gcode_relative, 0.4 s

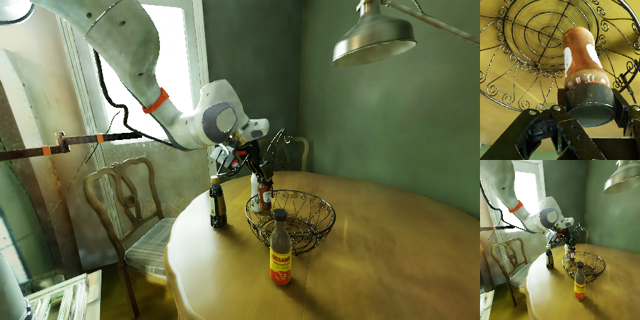R 624 77 220, 46 -4 -89, 10 99 1, 48. Camera 230 -401 469, 51 82 -27, 84 -54 -5

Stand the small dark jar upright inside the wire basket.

G91 G1 X4.1 Y-1.6 Z-40.8 A0.0 B0.1 C0.5 S8.6
